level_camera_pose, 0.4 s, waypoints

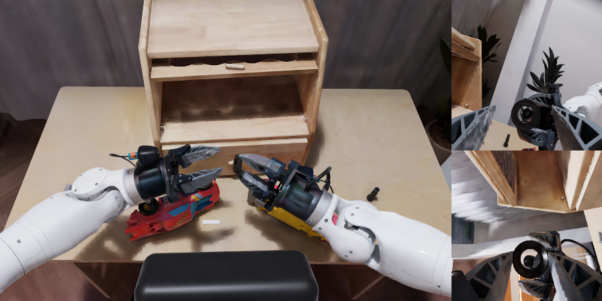R 37 596 386, -85 -17 51, -26 96 -9, 37. L -18 587 390, 95 -26 17, 8 -30 -95, 58. Camera 853, 1 81 58, 100 -1 0
R509649346415483551474596491037 L496647347595474517508470405058

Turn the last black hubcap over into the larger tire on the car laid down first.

R509649346415482550474596491000 L505649347595474517508470405059
